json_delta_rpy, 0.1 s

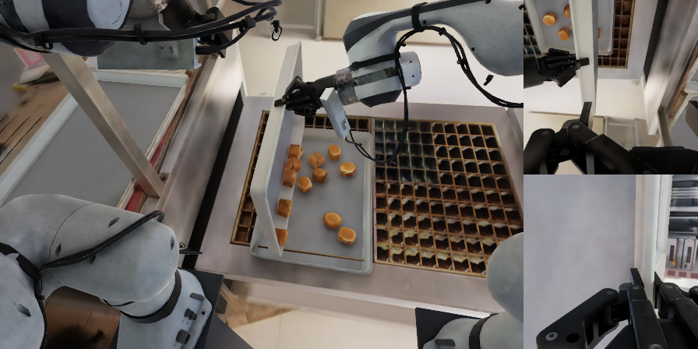R 526 140 117, 0 92 -39, 1 39 92, 11. L 349 241 397, 46 -2 -89, -3 100 -4, 88. Camera -106 7 719, 54 19 -82, 19 -98 -10

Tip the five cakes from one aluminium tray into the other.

{"right": {"position": {"x": -0.4, "y": -7.4, "z": 0.8}, "rotation": {"roll": 1.3, "pitch": -0.1, "yaw": 0.1}, "grip": 0.00}}
